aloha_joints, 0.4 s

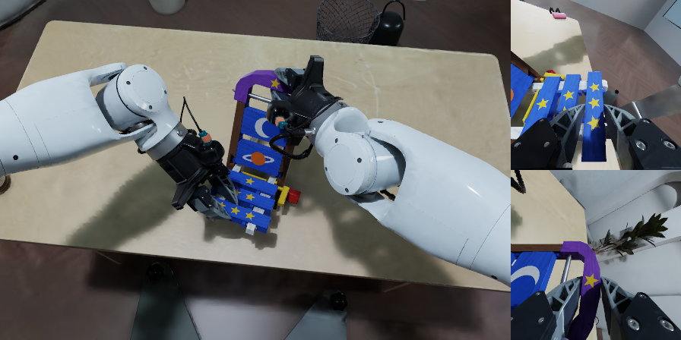R joints -1 -45 -21 -96 26 11 -6, 588 -37 222, 72 57 -39, 53 -10 84, 23. L joints 11 -55 14 -72 -55 14 -68, 380 19 109, -37 -65 -66, -92 18 35, 27. Camera 181 -62 745, 41 7 -91, 17 -99 0
[0.193, -0.963, 0.242, -1.260, -0.965, 0.249, -1.189, 0.34, -0.012, -0.777, -0.374, -1.683, 0.456, 0.200, -0.097, 0.29]

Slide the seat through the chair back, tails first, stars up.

[0.190, -0.966, 0.243, -1.253, -0.965, 0.254, -1.187, 0.00, -0.014, -0.781, -0.369, -1.676, 0.460, 0.196, -0.097, 0.00]
